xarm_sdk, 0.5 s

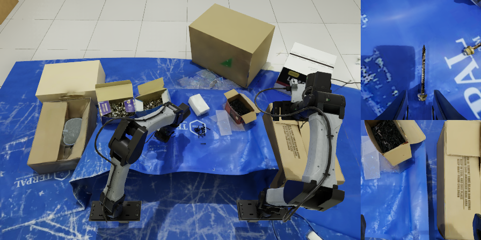R 282 -360 304, 48 -1 -88, -3 -100 -1, 98. L 330 135 39, 12 38 -92, 91 -40 -5, 23. Camera -185 32 988, 54 0 -84, 0 -100 -1
right.set_servo_cartesian([281.8, -360.1, 303.5, -179.5, -28.8, -1.7])
right.set_gripper_position(850)
left.set_servo_cartesian([330.0, 135.1, 39.3, -177.0, -23.5, 65.0])
left.set_gripper_position(199)

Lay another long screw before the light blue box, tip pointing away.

right.set_servo_cartesian([281.9, -360.0, 303.8, -179.5, -28.8, -1.7])
left.set_servo_cartesian([333.4, 139.6, 37.4, -178.4, -25.9, 66.5])
left.set_gripper_position(207)
